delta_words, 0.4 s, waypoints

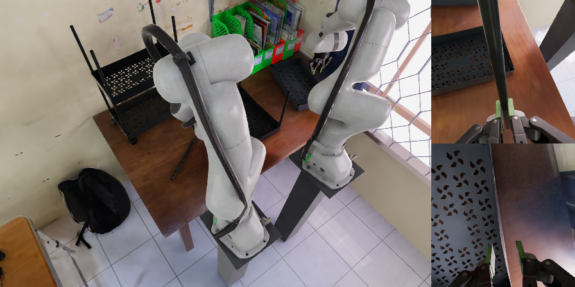R 559 1125 1255, 5 100 2, 95 -6 32, 36. L 52 1034 780, 58 77 27, 45 -3 -89, 11. Camera 1219, 0 83 56, 100 1 0

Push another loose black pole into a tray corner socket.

L right 76 down 2 away 9 tipaway 9 cw 9 tipright 17 close 11
